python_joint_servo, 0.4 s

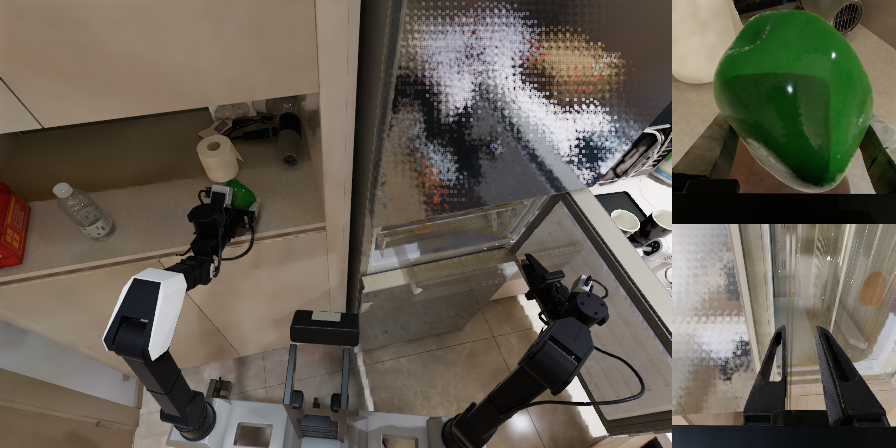R joints -47 100 -29 -73 61 90, 354 -472 272, 96 26 -7, -7 -2 -100, 22. L joints -8 95 -55 -34 1 2, 474 255 318, 96 -14 -23, -14 -99 -1, 80. Camera -94 -30 1048, 57 4 -82, 6 -100 -1
right.servo_j([-0.816, 1.738, -0.505, -1.274, 1.065, 1.572])
right.gripper.move(0.022)
left.servo_j([-0.132, 1.659, -0.966, -0.596, 0.016, 0.027])
left.gripper.move(0.080)

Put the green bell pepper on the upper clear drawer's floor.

right.servo_j([-0.824, 1.734, -0.492, -1.279, 1.069, 1.575])
right.gripper.move(0.000)
left.gripper.move(0.039)
